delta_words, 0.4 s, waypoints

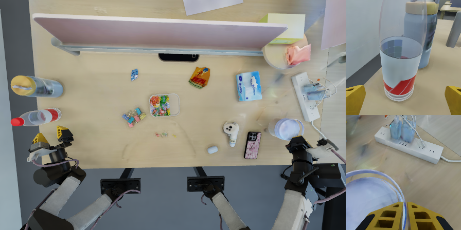R 590 579 -162, 53 62 58, 74 -1 -67, 3. L -501 658 -137, -37 16 92, 93 -3 38, 84. Camera 762, 6 99 -10, 100 -6 0

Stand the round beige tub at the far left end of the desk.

R left 175 up 12 away 24 tipaway 1 ccw 23 close 3 L right 131 up 55 near 3 tipnear 8 cw 18 open 1
